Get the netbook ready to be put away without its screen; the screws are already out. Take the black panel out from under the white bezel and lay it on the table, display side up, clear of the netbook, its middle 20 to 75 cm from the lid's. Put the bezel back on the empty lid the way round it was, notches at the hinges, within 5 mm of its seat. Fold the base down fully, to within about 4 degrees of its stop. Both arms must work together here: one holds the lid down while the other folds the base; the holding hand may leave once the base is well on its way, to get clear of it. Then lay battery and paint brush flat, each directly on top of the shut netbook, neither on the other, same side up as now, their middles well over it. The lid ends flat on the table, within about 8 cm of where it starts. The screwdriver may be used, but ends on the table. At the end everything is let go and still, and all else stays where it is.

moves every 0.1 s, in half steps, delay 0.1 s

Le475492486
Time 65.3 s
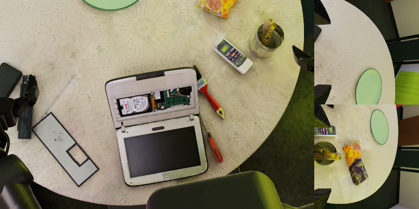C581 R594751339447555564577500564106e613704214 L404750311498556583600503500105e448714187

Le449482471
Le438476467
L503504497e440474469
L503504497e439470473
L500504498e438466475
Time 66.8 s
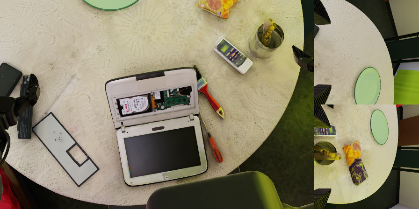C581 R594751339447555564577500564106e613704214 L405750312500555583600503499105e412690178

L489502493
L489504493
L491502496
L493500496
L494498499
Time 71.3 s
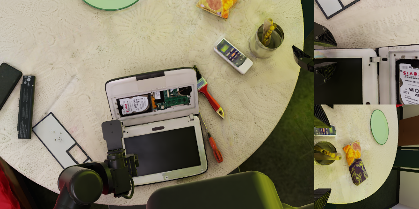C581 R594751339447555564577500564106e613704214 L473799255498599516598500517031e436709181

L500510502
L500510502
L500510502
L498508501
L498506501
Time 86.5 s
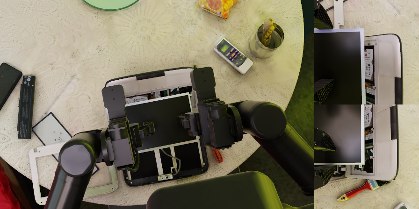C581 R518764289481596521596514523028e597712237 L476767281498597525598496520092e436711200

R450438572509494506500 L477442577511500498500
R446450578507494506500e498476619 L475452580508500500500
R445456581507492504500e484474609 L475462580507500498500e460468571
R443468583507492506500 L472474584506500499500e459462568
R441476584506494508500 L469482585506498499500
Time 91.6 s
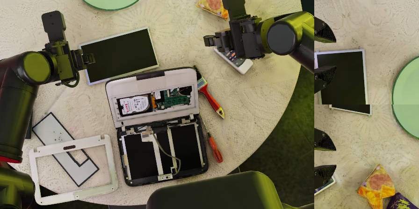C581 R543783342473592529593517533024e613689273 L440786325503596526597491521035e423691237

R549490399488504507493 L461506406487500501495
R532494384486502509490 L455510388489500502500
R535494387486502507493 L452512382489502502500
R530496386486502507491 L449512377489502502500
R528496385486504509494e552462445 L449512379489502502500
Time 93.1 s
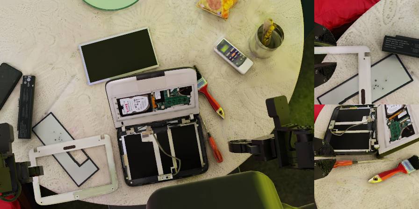C581 R549783261444583505581553523003e643668245 L405795242500600500598500518031e397673189

R494504455497500505500 L502538490
R498502481 L501514496
hold
hold
hold
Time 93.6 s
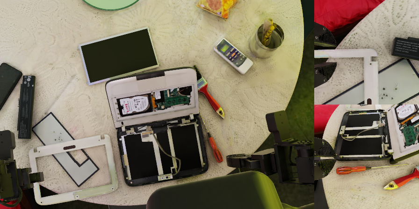C581 R549784255442582504580555523003e643668242 L405799241500600500598500519031e398676189

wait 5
L500506500
L500512500
L500512500
L500512500
L498514500
L500512500
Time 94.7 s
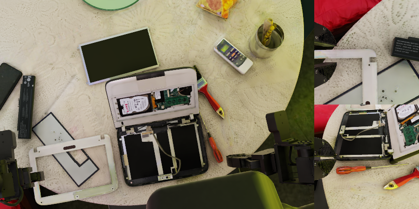C581 R549784255442582504580555523003e643668242 L405802241500600500598500519031e399678190

L500512500
L500514500
L500510500
L500506500
L500506500
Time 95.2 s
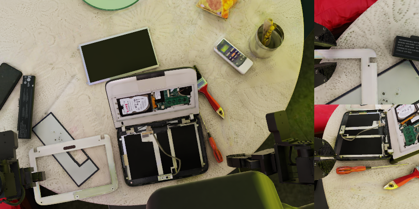C581 R549784255442582504580555523003e643668242 L405805241500600500598500519031e400680190

L500508498
L500508500
L500504500500500500479
L500500500500500500479
L500500500500500500483
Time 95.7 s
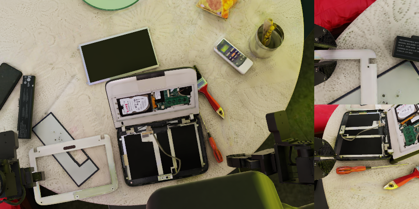C581 R549784255442582504580555523003e643668242 L405806241500600500598500519018e401680191

L500500500500500500492
L500500500500500500492
L500500500500500500492
L492474498
L482448496
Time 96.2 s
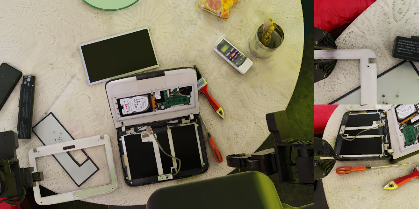C581 R549784255442582504580555523003e643668242 L405805241501600500598499519018e399678190

L495426511505502503490
L521420526512502503490
L561426537518502502490
L577434539521504505490
L606460530516504502490
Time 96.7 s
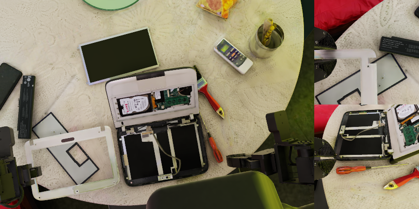C581 R549784255442582504580555523003e643668242 L413787248497599512598501519018e396670187

L614482521508502500490
L624502515
L622510513
L621518511
L621522511
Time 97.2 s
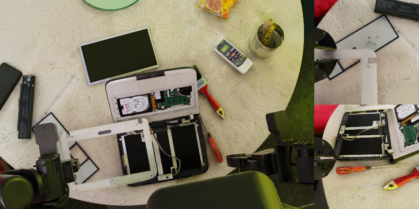C581 R549784255442582504580555523003e643668242 L441787252496599515598501518018e402681186

L621524509
L619522508
L614524507
L607524507
L568536506
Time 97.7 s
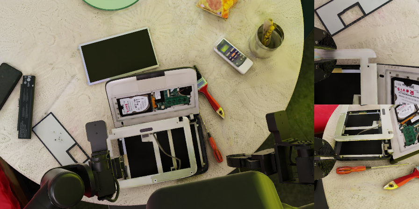C581 R549784255442582504580555523003e643668242 L470793254497599516598500518018e416698189

L533544508e542532506
L503530505e520516501
L502510499
hold
hold
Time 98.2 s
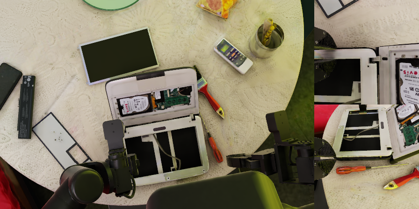C581 R549784255442582504580555523003e643668242 L474799255498599516598500518018e423704190

hold
L496502501
L496502501
L498506501
L497508503
L499510504
L499508504
L501504502
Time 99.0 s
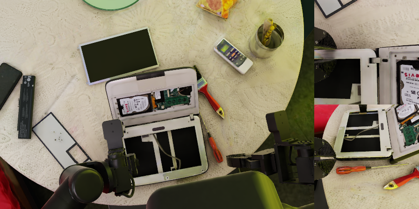C581 R549784255442582504580555523003e643668242 L473801255497599515598500518018e423704191

hold
hold
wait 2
L500500500500502500514
L500500500500502500513
L498500500500500500510
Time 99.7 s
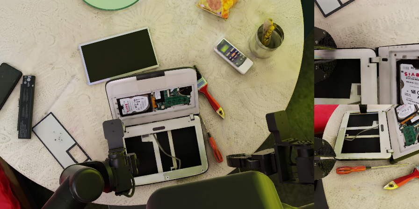C581 R549784255442582504580555523003e643668242 L474801256498599516599500517026e423704191

hold
hold
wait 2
L500476498
L503450497
R476512498 L511426523502508490494
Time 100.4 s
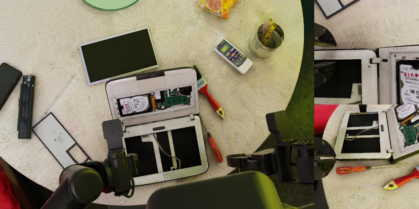C581 R548784255443582504580555523003e642672241 L474794255499599515599499516029e421703193

R452522495 L517416547502516482494
R432528494 L514404579505520479487
R425532494 L515400590504522474490
R423534494 L517402601506522475486
R423534494 L516408607506522475490
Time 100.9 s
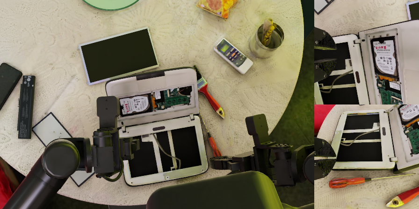C581 R534791253443582504580555523003e636684236 L479774270521597514598479500014e417699205

R437538497 L528422616500514482493
R447538500 L528436624496502493500
R463538501 L542458625492496500500
R467536500 L541474627490494506500
R483530502 L545482628488492505500
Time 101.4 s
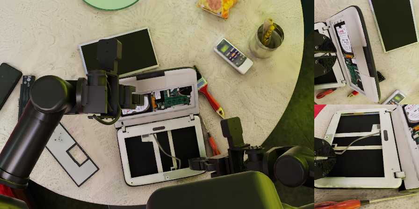C581 R522801253443582504580555522003e626696233 L488760299528596508596472499005e425695233

R491522502 L545484628488492505500
R500514502 L538506608490490508500e582438614
R498508500 L534526588490488508500e584436596
R498506500 L514558546493488513500
R496506499 L509572514497488512500
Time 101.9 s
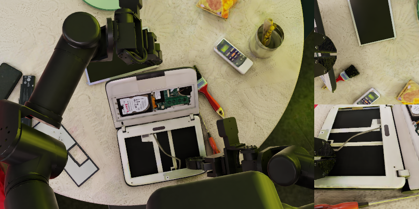C581 R521804253442582504580555522003e623699233 L498764323523597503597477510005e443686257

R498508500 L504578493498488510500
R500510498 L507572487498490508500
R504510499 L506540491499496504500
R506510499500498498505 L504514493
R506510499500498498505
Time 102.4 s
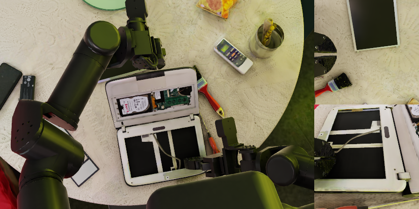C581 R520804253441581504579557523001e622699233 L498778322517598503597483517005e450687258

R508510500501498496505e496504491
R508510500499500496505e496504491
R510510500499500496505
R510510500501500496505
R510510500501500496505
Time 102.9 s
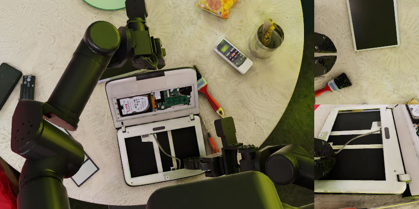C581 R519804253441581503579557523001e622700232 L498778322517598503597483516005e449688257

R510510500501500496505 L504500491
R510510500501500496505 L505500479
R510510500501500496505 L505492472
R510510500501500496505 L505482472
R500500500500500500505 L500500500500500500500
R500500500 L500500500
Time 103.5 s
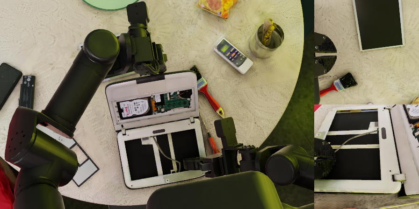C581 R519804253441580503579557523002e622699232 L499776318517598504597483516005e446691254

L497496497
L503496495
hold
hold
R504504501500502498500
R508508500501502494500
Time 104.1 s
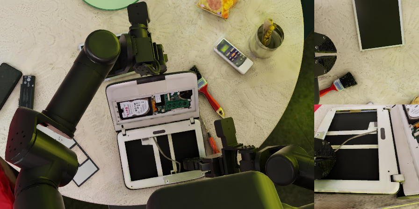C581 R519804253441581503579557523002e622700232 L499775318516599504597484516005e446691254

R508508500
R506506499
R506506499
R506506499
R506506499
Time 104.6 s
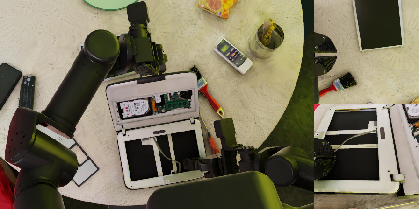C581 R519804253442581504580556523002e622700231 L499775318516599504597484516005e445691253

R506506499
R506506499
R506506499
R506506499 L501500494499500498500
R508506500 L501500488
R508506500 L500498482
R506506499 L506494477
R506508499 L512488466e477504486
R508508502 L516486459e471504483
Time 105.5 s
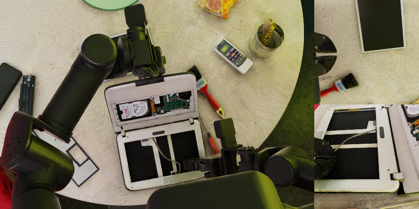C581 R519804253442581504580556523002e622700231 L498773315517599504597483519004e442693250

R508508502 L517480448497506497500
R508508502 L519476439497506497500
R508508502 L519478430
R508510502 L522480425
R507510504 L522488427e463504466
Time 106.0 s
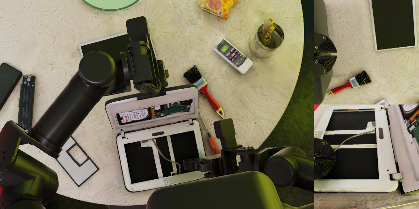C581 R519804252442581504580556523002e622700231 L501767301517598503597483517004e434696242

R507510504 L521494429e463496475
R508510502 L515498436
R508512502 L515502438
R507512504 L515508440
R507512504 L514512442e478496482
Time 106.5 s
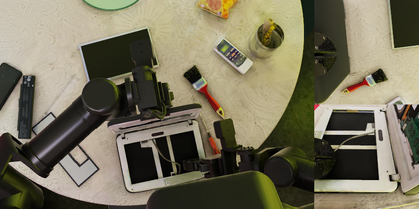C581 R519804252442581504580556522002e622700231 L503766288518598504597482517004e427696236

R510512502500500498505 L511510455e478488497
R510512502500500498505 L506508465
R510512502501500496505 L506508468
R510514502501500496505 L506510468
R510514502501500496505 L505510470e489490502
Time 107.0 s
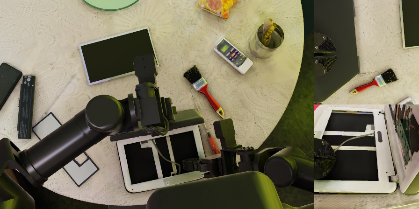C581 R519804252441581504579557522001e621700231 L505767282518598503597482517004e424696234

R512514503501500496505 L505508479e487486509
R512512501501500496505 L502506482
R512512501501500496505 L503506480
R512512501501500496505 L503506478
R512512503501500496505 L506506477
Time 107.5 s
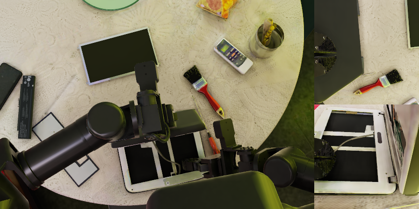C581 R518805252441581504579557522001e621700231 L505768278518598503597482517004e423694234

R512512503501500496505 L504506482e494490507
R512512501501500496505 L503504488e494488509
R512512501501500496505 L502502492
R512512501501500496505 L501502494
R512512503499500496505 L501502494
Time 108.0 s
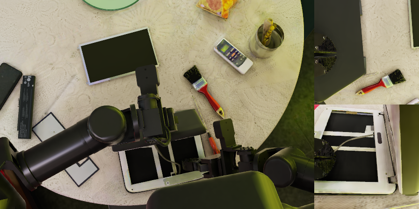C581 R518805252441581504579557522001e621700231 L505769277518598503597482516004e422693234

R512512503499500496505 L501502494
R514512501501500496505 L501502494
R514512501501500496505 L501502494
R512512501501500496505 L501502496
R512512501501500496505
R514512501501500496505
R516488504501500496505 L502502492
R518464504501500496505 L501504488
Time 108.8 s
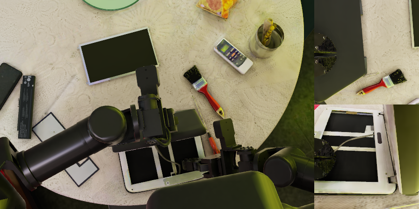C581 R520804253442582504580555522002e623698232 L506769276518598503597482516004e422693234

R545454509500500500510 L501504486
R571458511500498502509 L499504487
R604468519500498498518 L499506485e492490506
R610464520500500500514 L499506487e490488508
R596468536501496494518 L499506487
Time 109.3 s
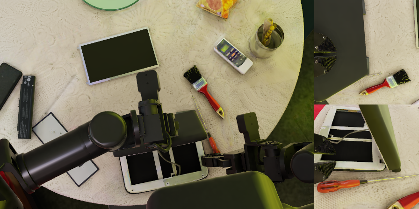C581 R539794257442582504580556522019e634687236 L506770273518598502597482516004e421693233

R575474547501492488513 L498506489
R531476567503486480508e503488532 L500506490
R504484577507482473500e480524532 L501508488
R472480592508480475500 L501508488e495492505
R465482592506478475500 L501508488e494490507
